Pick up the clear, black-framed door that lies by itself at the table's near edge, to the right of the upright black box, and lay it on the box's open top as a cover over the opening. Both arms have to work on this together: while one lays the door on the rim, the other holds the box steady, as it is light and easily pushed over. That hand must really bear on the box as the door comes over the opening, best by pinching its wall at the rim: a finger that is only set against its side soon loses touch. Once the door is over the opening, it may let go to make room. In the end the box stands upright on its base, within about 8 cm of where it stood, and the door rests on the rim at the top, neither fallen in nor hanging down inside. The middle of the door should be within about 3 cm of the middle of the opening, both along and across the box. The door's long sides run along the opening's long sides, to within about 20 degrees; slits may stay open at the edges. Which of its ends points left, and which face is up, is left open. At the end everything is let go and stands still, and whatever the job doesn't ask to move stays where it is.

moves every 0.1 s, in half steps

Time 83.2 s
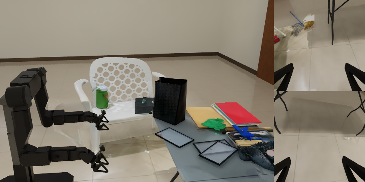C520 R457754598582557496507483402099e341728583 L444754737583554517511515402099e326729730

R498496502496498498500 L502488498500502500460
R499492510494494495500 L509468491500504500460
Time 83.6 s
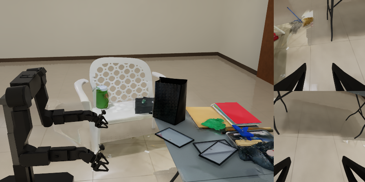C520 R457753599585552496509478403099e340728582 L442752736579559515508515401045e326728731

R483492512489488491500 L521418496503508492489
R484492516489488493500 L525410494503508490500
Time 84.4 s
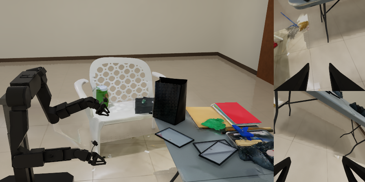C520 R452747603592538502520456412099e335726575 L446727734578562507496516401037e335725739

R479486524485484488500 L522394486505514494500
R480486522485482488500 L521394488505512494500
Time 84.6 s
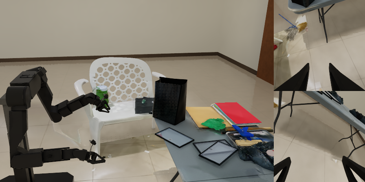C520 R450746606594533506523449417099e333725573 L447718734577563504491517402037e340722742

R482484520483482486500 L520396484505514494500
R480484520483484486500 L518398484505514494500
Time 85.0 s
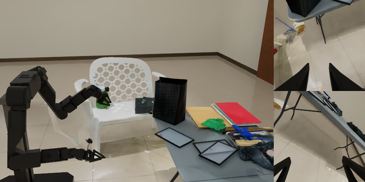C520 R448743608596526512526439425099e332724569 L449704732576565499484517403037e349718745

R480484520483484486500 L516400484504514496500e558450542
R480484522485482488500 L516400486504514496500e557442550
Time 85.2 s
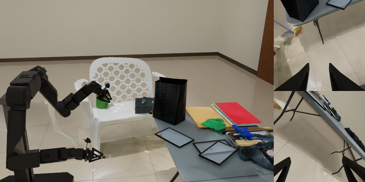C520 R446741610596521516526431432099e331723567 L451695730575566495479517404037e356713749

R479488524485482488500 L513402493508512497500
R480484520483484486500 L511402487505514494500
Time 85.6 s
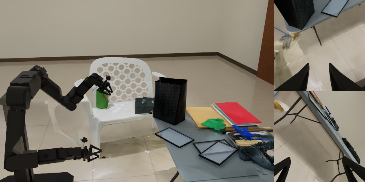C520 R443738613596514524526422444099e331721563 L453679728573567488471516406037e365701758

R480486520483484488500 L510408499512512499500
R480486520485484488500 L511412495508510499500
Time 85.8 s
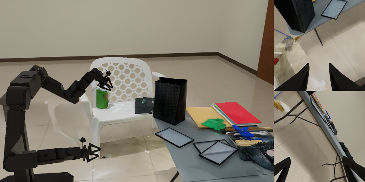C520 R442736614595511528525417450099e331719561 L453670728573567488467519407037e368690767

R477486524485482488500 L511420489506510501500e531388555
R478488522483484488500 L513424491508512503500e527386549
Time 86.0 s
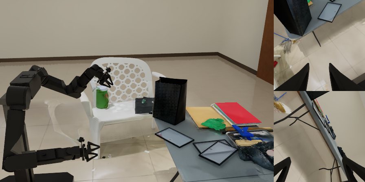C520 R440735616594509532523413456099e331718559 L454663725571568484462519409037e371680771

R478486520485484488500 L514420505510508501500
R478486522485484488500 L516420502506508503500
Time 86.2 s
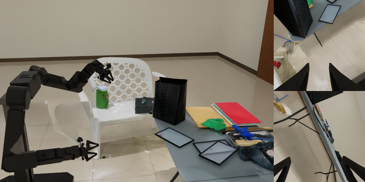C520 R439733618593506536521410463099e331717557 L455655725570569483459520411037e373670775

R478486522485484488500 L515424493504510504500e520396522
R478486522485482488500 L516422502506506503500
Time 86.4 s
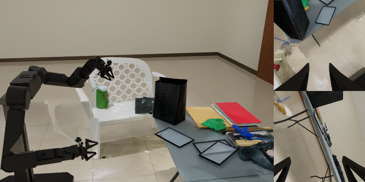C520 R438732619592505540519407467099e331716556 L456651723568570480455519413037e375663776

R478486522483482486500 L513424509504504500500
R478486520483484488500 L512438499502506502500e507422509
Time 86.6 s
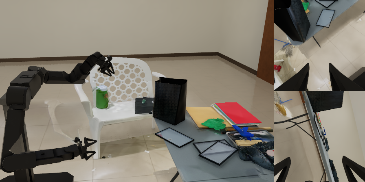C520 R436730621589503545515404476099e332715554 L457642723567571479452519414037e377654777

R480490520487486491500 L510452501504506502500e503428508
R484490516493488493500 L507464509
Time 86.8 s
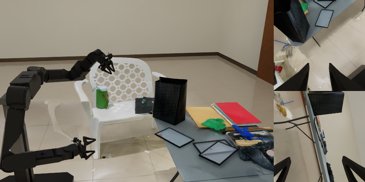C520 R435729622587502549513403481099e333713552 L457637723567571478451521416037e377648778

R482488518487486491500 L505470507502500500500
R475480524480480484500 L506474499502504502500e497448506
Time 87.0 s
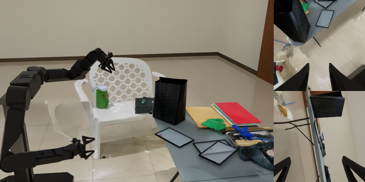C520 R433728623585501553509401487099e333712551 L458636723565572477449520416037e377645778

R480480522483482486500 L506472497e491442509
R488484517489488489500 L503478512504496498500
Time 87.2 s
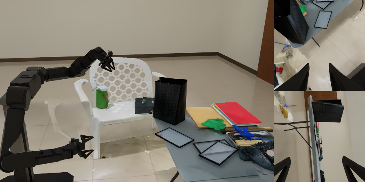C520 R431727624582501557507400493099e334711549 L458634722565572477448521417037e377641778

R490486517491488491500 L501496512
R490486515493490493500 Le487466509
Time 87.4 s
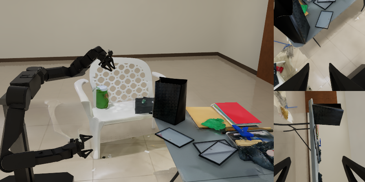C520 R430727626580501560504400497099e334710548 L458634723565572477448520417037e376639779

R495484512493492493500 Le483456510
R495484514495492493500 L501492512506498499500
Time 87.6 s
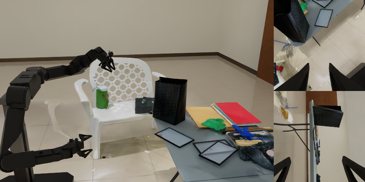C520 R429727626579501561502400499099e334709547 L458634723565573478449521417037e375636780

R499484512497494494500 L502492502
R503486508498496496500 L502498496e494482503
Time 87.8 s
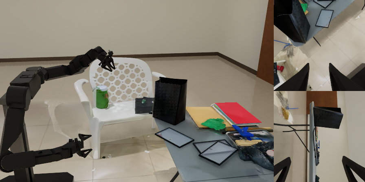C520 R428726627578501562502400500099e334709547 L458634724565573479449521417037e374636780

R503488506 Le494482503
R505488507
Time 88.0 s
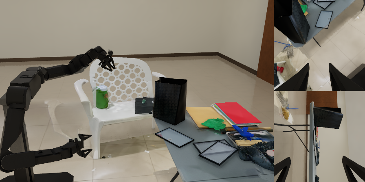C520 R428726627578501562501400500099e334709547 L458633723566572478449521417037e374634780

R505488507
R505488507
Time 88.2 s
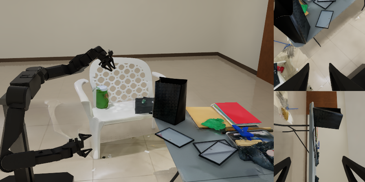C520 R429726627578501563501400500099e335709547 L458633723566572478449521417037e374634780

R504490504
R500496502
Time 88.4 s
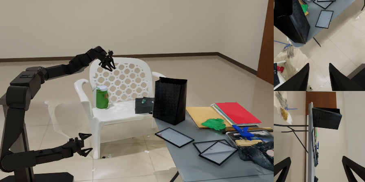C520 R429725627578500563500400500099e335709547 L458633723566572478449521417037e374634780

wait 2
B505501499
B510502499
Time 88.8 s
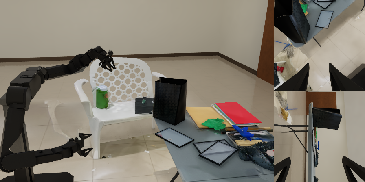C520 R429725627578500563500400500099e335709547 L459633723566572478449521417037e374634781

B514502500
B518503500
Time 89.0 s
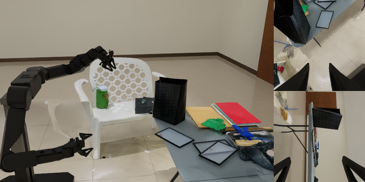C520 R430725628578500563500400500099e337709547 L460633724566572478449521417037e375634781

B520504500
B521504500
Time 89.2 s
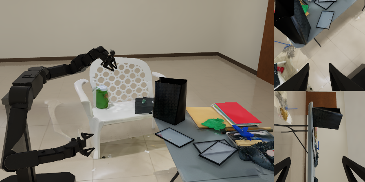C520 R433725628578500563500400500099e339709547 L462633724566572478449521417037e378634781

B521504500
B521504500
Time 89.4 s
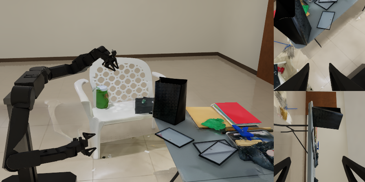C520 R435725629578500563500400500099e342709548 L465633725566572478449521417037e380634782

B521504500
B520505500
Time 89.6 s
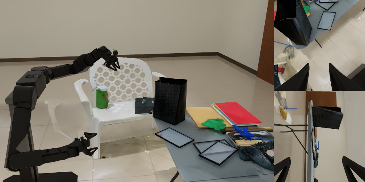C520 R438725629578500563500400500099e344709549 L467633725566572478449521417037e383634783

B520505500
B520505500
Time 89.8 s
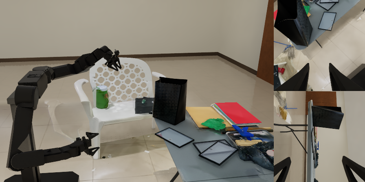C520 R440725630578500563500400500099e347709549 L470633726566572478449521417037e385634783

B521504500
B521504500
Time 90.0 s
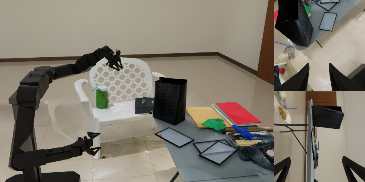C520 R442725631578500563500400500099e349709550 L472633727566572478449521417037e387634784

B521504500
B521504500
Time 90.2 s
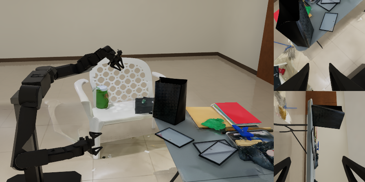C520 R445725631578500563500400500099e351709551 L475633727566572478449521417037e390634785

B520505500
B520505500
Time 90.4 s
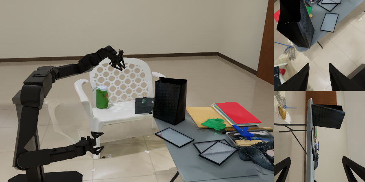C520 R447725632578500563500400500099e354709551 L477633728566572478449521417037e392634785

B520505500
B520504500
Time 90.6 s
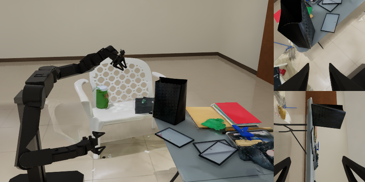C520 R450725633578500563500400500099e356709552 L479633729566572478449521417037e395634786

B521504500
B521504500
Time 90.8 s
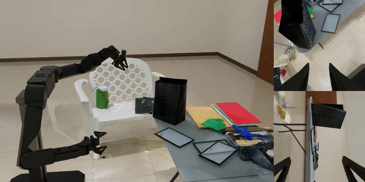C520 R452725633578500563500400500099e359709553 L482633729566572478449521417037e397634787

B521504500
B521505500
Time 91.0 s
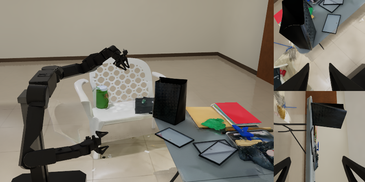C520 R455725634578500563500400500099e361709553 L484633730566572478449521417037e400634787

B520505500
B520505500
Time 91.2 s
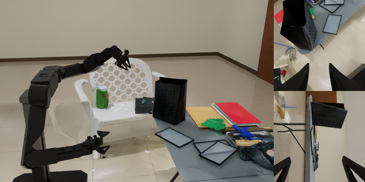C520 R457725635578500563500400500099e364709554 L487633731566572478449521417037e402634788

B520504500
B521504500
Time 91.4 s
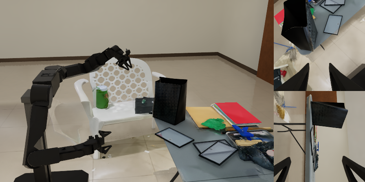C520 R460725635578500563500400500099e366709555 L489633731566572478449521417037e404634789

B521504500
B521504500
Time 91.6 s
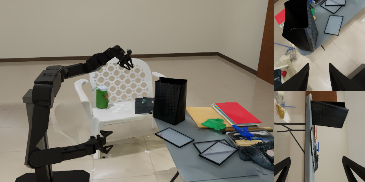C520 R462725636578500563500400500099e369709555 L492633732566572478449521417037e407634789

B521505500
B520505500
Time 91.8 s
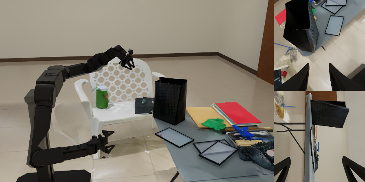C520 R465725637578500563500400500099e371709556 L494633733566572478449521417037e409634790

B520505500
B520504500
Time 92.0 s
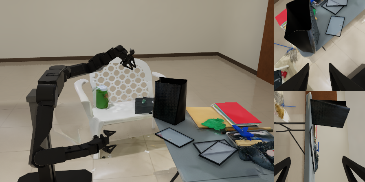C520 R467725637578500563500400500099e373709556 L497633733566572478449521417037e412634790

B520504500
B521504500
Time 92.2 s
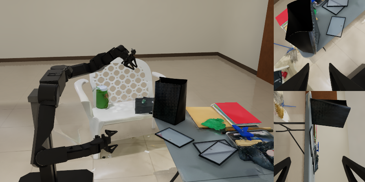C520 R469725638578500563500400500099e376709557 L499633734566572478449521417037e414634791

B521504500
B521505500
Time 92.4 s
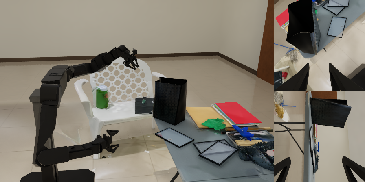C520 R472725638578500563500400500099e378709558 L501633735566572478449521417037e417634792

B521505500
B521505500
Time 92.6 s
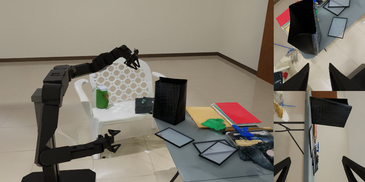C520 R474725639578500563500400500099e380709558 L503633735566572478449521417037e419634792

B521504500
B520504500
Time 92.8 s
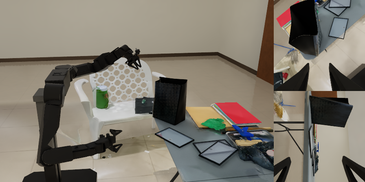C520 R477725640578500563500400500099e383709559 L506633736566572478449521417037e422634793

B520504500
B520504500
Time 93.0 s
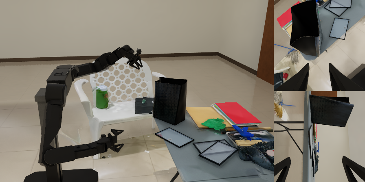C520 R479725640578500563500400500099e386709560 L509633737566572478449521417037e424634794

B520504500
B521505500
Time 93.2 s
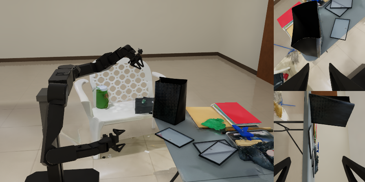C520 R482725641578500563500400500099e388709560 L511633737566572478449521417037e426634794

B521505500
B521505500
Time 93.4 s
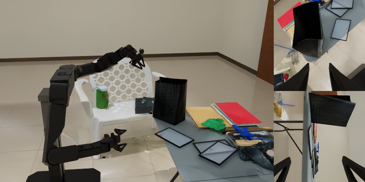C520 R484725642578500563500400500099e391709561 L514633738566572478449521417037e429634795

B521505500
B521504500
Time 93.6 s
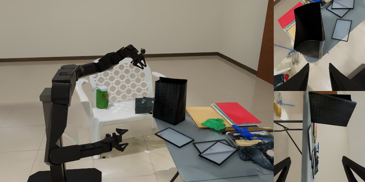C520 R486725642578500563500400500099e392709562 L516633738566572478449521417037e431634795

B520504500
B520504500
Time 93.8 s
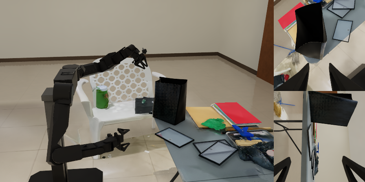C520 R489725643578500563500400500099e395709562 L519633739566572478449521417037e434634796

B520504500
B520504500
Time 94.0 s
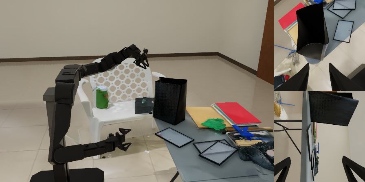C520 R491725644578500563500400500099e398709563 L521633740566572478449521417037e436634797

B521504500
B521505500
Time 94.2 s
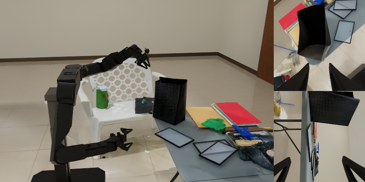C520 R494725644578500563500400500099e400709563 L523633740566572478449521417037e439634797

B521505500
B521505500
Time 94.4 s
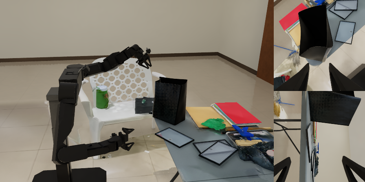C520 R496725645578500563500400500099e403709564 L526633741566572478449521417037e441634798

B521505500
B520504500
